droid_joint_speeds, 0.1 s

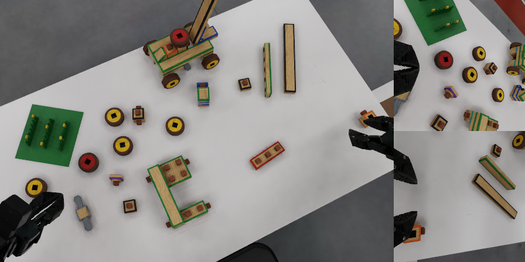R joints 75 -62 -51 -116 -71 30 1, 323 -512 84, 58 6 -81, 10 -100 0, 45. L joints -21 66 -34 -112 31 34 -33, 477 231 101, 41 -53 -75, -87 -47 -15, 0. Camera 221 -8 1004, 28 -13 -95, -43 -90 0

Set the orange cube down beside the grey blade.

[-0.12, -0.11, -0.12, 0.52, 0.22, 0.32, 0.49, 0.52, 0.06, 0.04, 0.07, 0.07, 0.02, 0.00, -0.02, 1.00]
